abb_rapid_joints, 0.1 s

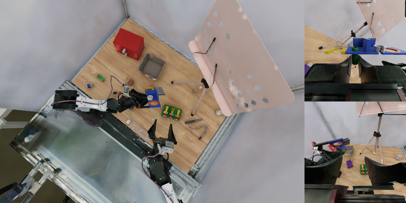R joints 59 30 43 -5 38 6, 208 -159 349, 93 35 10, 36 -92 -18, 76. L joints -56 83 33 67 -29 -44, 289 -10 265, 87 -43 24, -44 -47 77, 19. Camera 170 -107 1087, 13 8 -99, 60 -80 1
T_ROB_R: MoveAbsJ [59.5,30.3,42.5,-4.5,38.5,5.5], vmax, fine, tool0;
T_ROB_R: g_MoveTo 76.0;
T_ROB_L: MoveAbsJ [-56.0,83.2,32.6,66.7,-28.7,-44.1], vmax, fine, tool0;
T_ROB_L: g_MoveTo 19.0;

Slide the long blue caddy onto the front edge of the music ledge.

T_ROB_R: MoveAbsJ [43.9,33.3,53.0,-34.4,26.5,13.9], vmax, fine, tool0;
T_ROB_R: g_MoveTo 75.8;
T_ROB_L: MoveAbsJ [-54.6,87.5,40.4,66.1,-27.6,-32.0], vmax, fine, tool0;
T_ROB_L: g_MoveTo 0.0;
